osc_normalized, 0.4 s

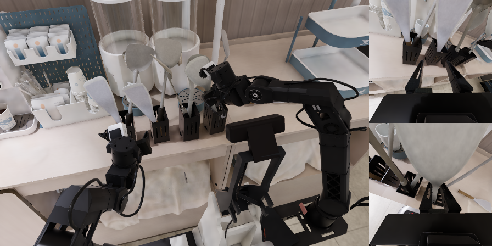R 411 -58 200, 82 13 -55, 30 -93 23, 21. L 305 207 168, 92 -29 -28, -19 -92 34, 50. Camera -203 197 769, 65 -18 -74, -26 -96 0

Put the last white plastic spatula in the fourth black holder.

[-0.006, 0.005, -0.003, -0.013, 0.002, 0.004, 0.29, 0.000, 0.000, 0.000, 0.000, 0.000, 0.000, 0.01]
